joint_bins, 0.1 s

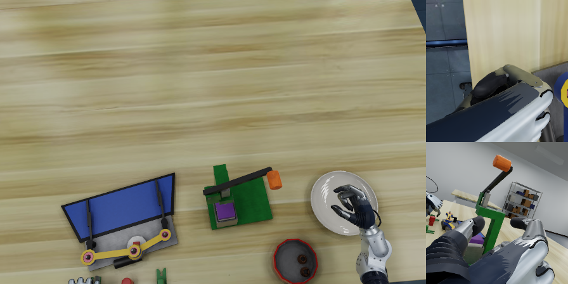R joints -11 -54 28 35 78 -57 39, 289 -237 221, 17 95 27, 91 -26 32, 28, tips 12 74 136, 13 115 135, -1 78 86, -15 79 84, -29 84 78. L joints 47 83 -17 5 29 4 40, 127 386 29, 8 16 -98, 100 -4 7, 33, tips -6 76 134, -9 123 133, 4 82 83, 18 84 81, 32 88 73. Camera 71 45 1030, 43 0 -90, -5 -100 -2

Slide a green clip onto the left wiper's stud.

128 128 128 128 128 128 128 82 128 128 128 128 128 128 128 128 128 128 128 128 128 128 128 123 124 125 131 131 127 127 103 128 128 128 128 128 128 128 128 128 128 128 128 128 128 128
